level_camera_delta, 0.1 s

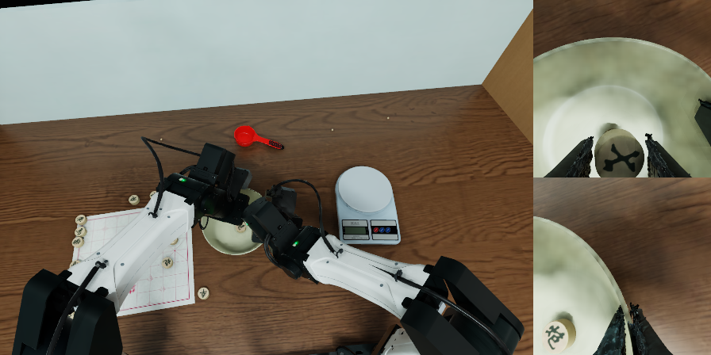R -7 714 299, -17 74 65, 97 25 -3, 6. L -82 690 311, 28 91 29, 91 -17 -37, 26. Camera 813, -2 87 50, 100 2 0

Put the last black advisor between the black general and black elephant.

R500500500500500500494 L461443502508496498498
